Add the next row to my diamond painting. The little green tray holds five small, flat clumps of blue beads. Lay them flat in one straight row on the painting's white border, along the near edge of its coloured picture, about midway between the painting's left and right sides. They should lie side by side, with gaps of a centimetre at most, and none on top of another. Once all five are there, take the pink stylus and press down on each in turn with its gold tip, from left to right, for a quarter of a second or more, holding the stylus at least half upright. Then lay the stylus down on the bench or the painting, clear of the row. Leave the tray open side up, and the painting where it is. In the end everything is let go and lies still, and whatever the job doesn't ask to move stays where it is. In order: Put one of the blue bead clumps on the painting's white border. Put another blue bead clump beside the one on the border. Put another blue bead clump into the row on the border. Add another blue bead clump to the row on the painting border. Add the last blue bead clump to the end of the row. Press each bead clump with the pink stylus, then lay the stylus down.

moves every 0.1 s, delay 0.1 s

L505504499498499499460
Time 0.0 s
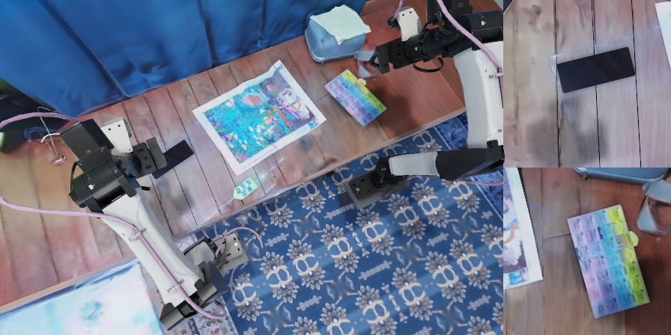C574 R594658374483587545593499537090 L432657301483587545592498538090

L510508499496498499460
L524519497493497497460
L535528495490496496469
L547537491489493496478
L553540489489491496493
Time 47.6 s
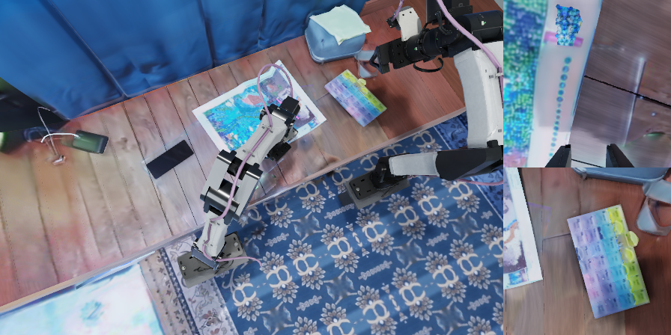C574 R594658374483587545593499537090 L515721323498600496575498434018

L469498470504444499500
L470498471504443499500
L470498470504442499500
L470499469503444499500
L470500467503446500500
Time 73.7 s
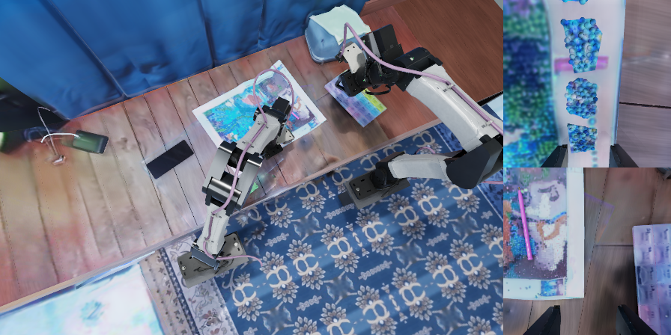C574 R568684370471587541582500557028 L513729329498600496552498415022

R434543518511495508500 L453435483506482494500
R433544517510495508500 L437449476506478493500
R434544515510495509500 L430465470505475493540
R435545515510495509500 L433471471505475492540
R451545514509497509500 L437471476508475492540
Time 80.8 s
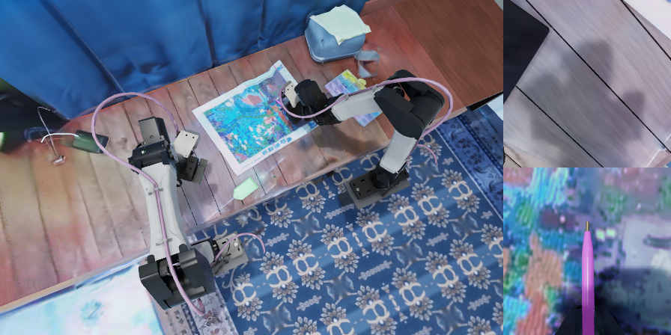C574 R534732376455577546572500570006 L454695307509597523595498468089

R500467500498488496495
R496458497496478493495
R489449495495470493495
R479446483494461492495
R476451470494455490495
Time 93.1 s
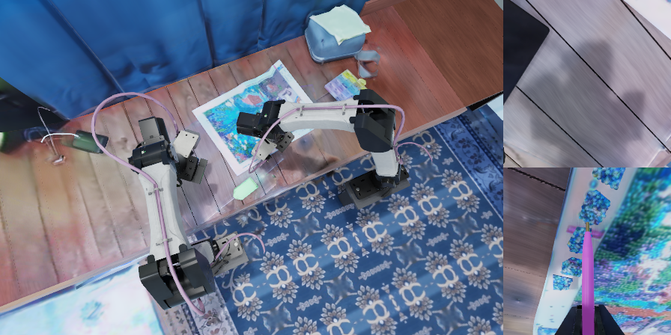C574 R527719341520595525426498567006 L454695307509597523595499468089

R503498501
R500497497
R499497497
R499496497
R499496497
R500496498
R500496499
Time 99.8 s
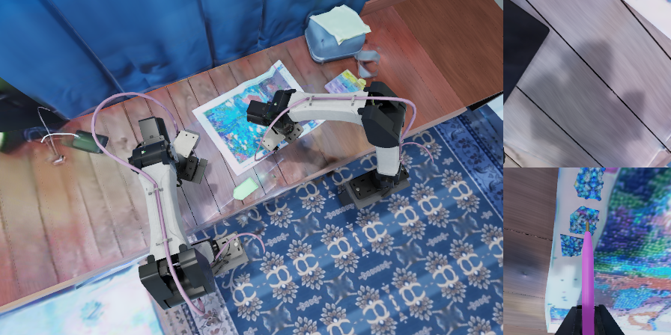C574 R534719346524594523431500573006 L454695307509597523595499468089

R502510499498500496495
R501505499
R501504499
R501504500
R501504500
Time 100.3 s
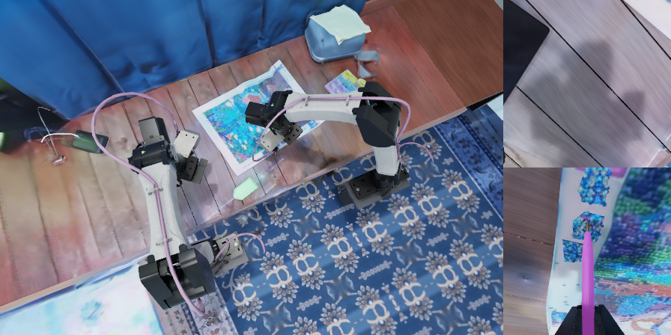C574 R535721346527594522431503573006 L454695307509597523595499468089

R501503500
R501503500
R502503500
R499494501501500503495
R498485502502500506495
R498480503503500507495
R498475504503501509495
R508475507503503507495
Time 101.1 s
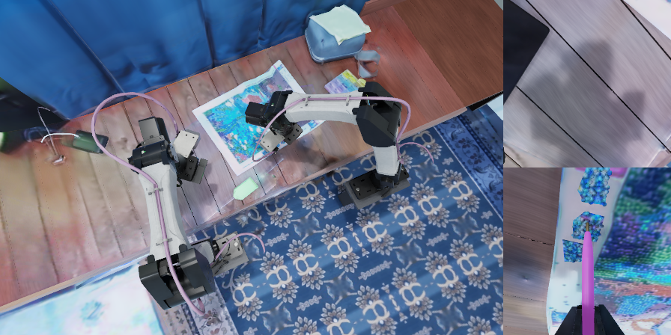C574 R535720346526594522431503573006 L454695307509597523595499468089

R517477510503505506495
R517488508501504502495
R511499506500503499495
R503499503
hold
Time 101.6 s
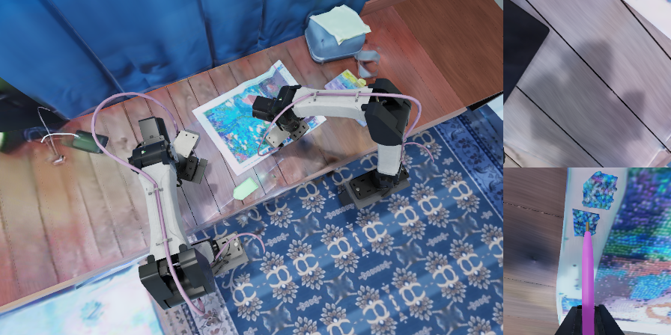C574 R540719348527594520435503576006 L454695307509597523595499468089

R500496501
R499494501
R499494501
R499494501
R499495501
R499495501
R499495501
R499495501
R499495501
R500495501
R500497500
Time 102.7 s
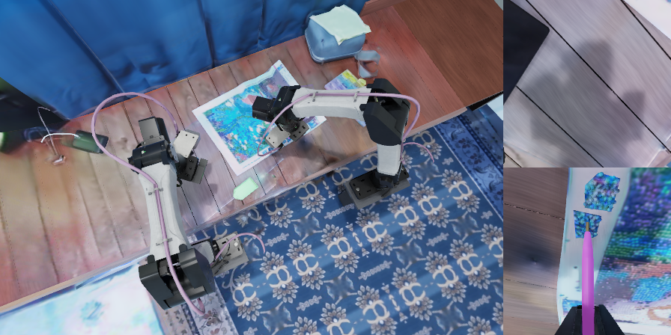C574 R540719348527594520435503576006 L454695307509597523595499468089

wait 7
R501506500499500498495
R503513499498500496495
R503512499498500496495
R503512499499500496495
R503512499499500496495
R502511499499500496495
R502511499498500497495
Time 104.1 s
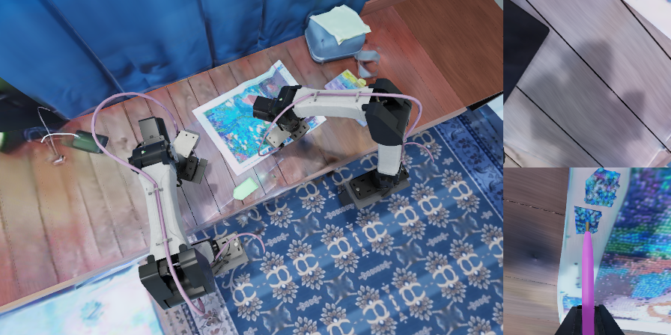C574 R540719348527594520435503576006 L454695307509597523595499468089

R501511499498500497495
R501509499
R500505499
R500504499
R500504499
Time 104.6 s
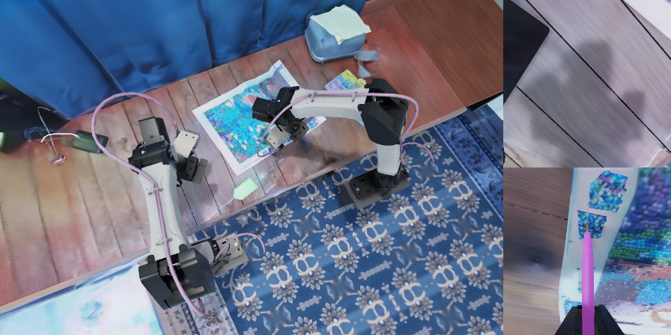C574 R541720348529594520435505576006 L454695307509597523595499468089

R500504499
R498494501501500502495
R496485502502500506495
R494477503503500508495
R492469503504500511495
R490470507497500516495
R488473509489499520495
R481480518479497526495
R474484525473495531495
R460487534469493538495
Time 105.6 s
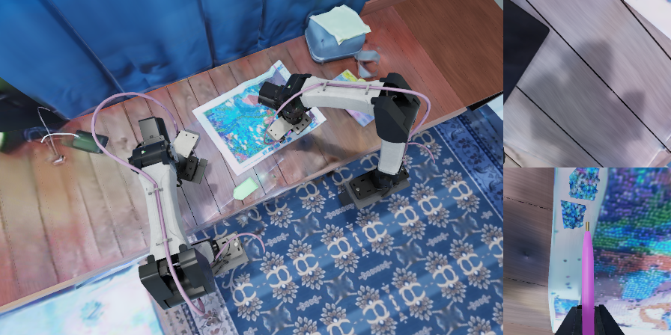C574 R539716352515599508436503576006 L454695307509597523595499468089

R449493538467491541495
R448509535466489541495
R451518528466489540495
R464521511471490535495
R473518500476492531495
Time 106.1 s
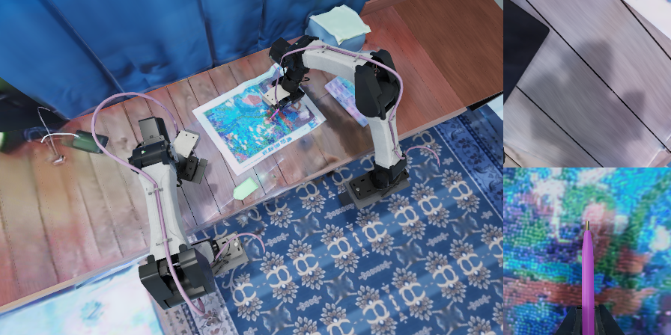C574 R527722370478594474433505574006 L454695307509597523595499468089

R482508491484494523495
R483499494492496518495
R487499498497497511495
R490500499499498508495
R493502499499499506495
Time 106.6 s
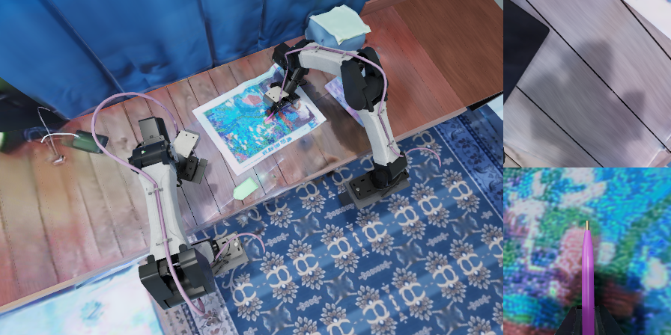C574 R522731370460579454428503569006 L454695307509597523595499468089

R495504500500500504495
R496503499
R497503499
R498503500
R498503500
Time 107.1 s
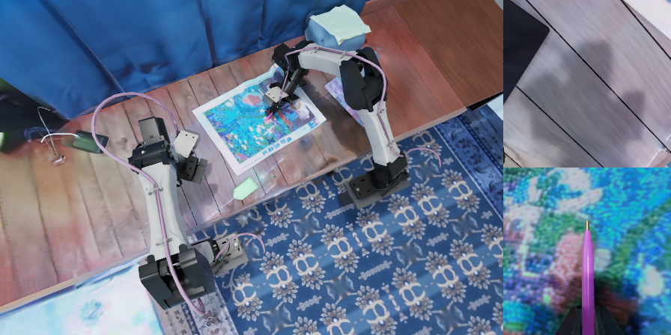C574 R521732370457577453427502568006 L454695307509597523595499468090

R498502500
R498502500
R498502500
R498502500
R498501500500500501523
R499500500500500501523
R499500500500500501518
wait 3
R500495500
R500490500
R500477499
R501464498501500499500
R507447489503500498500
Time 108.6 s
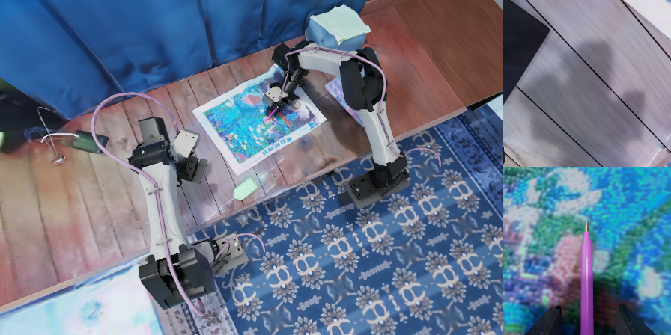C574 R521731370457577453427502568027 L454695307509597523595499468089

R512431482506500497500
R519423469509500496540
R524425461509501495540
R526441461508502494540
R524455466507502493523
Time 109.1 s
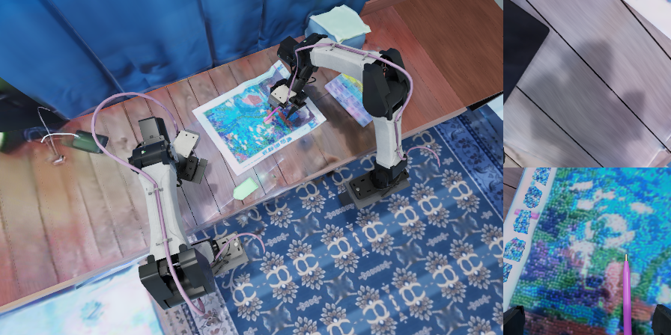C574 R527713360462582458426500567071 L454695307509597523595499468090

R519468477505503494514
R515475484503503496500
R510479491502503498500
R507482494
R504482496
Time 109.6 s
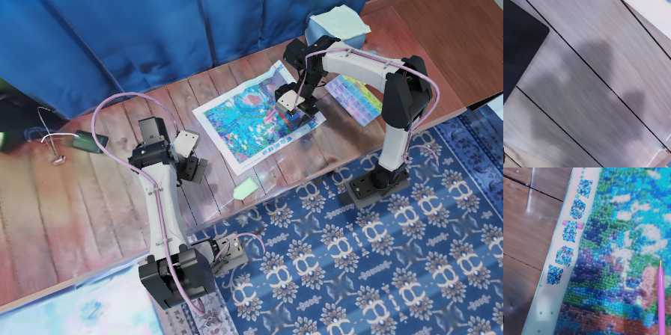C574 R532707353467586462426501567089 L454695307509597523595499468090

R503482496
R502482496
R502482496
R502483496
R501489497
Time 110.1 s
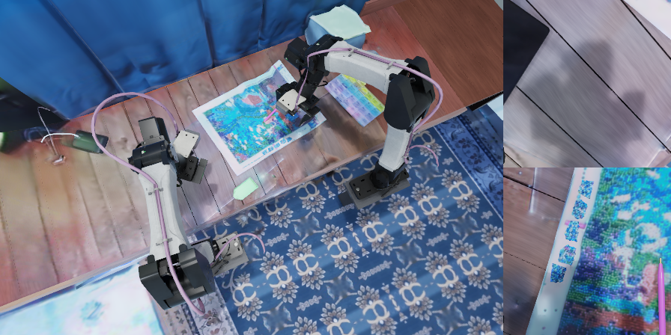C574 R533704353467587463427501568089 L454695307509597523595499468090

R500496498
R499500500
hold
hold
R499501501
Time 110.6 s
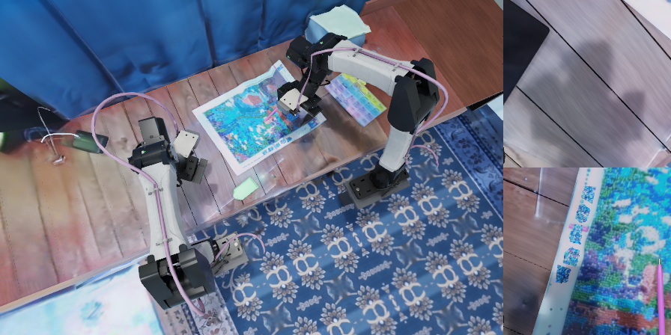C574 R533702352466587464427501569089 L454695307509597523595499468090

R499501501
R499501501
R499501501
R499501501
R499501501
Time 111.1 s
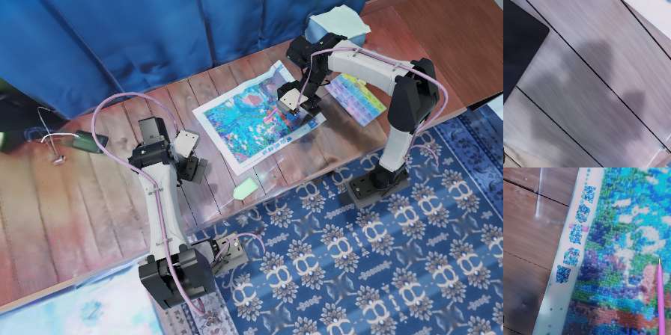C574 R533702352466587464427501569089 L454695307509597523595499468090

hold
hold
hold
hold
hold
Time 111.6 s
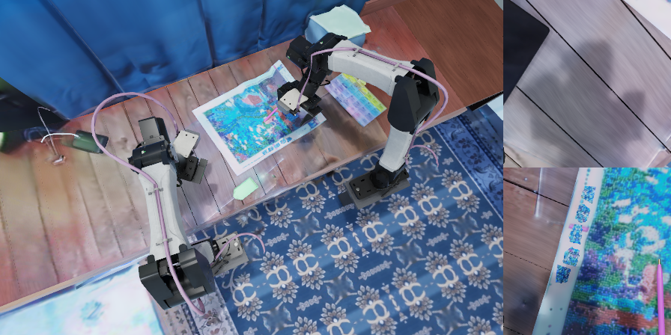C574 R533702352466587464427501569089 L454695307509597523595499468090

hold
hold
hold
hold
hold
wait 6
done
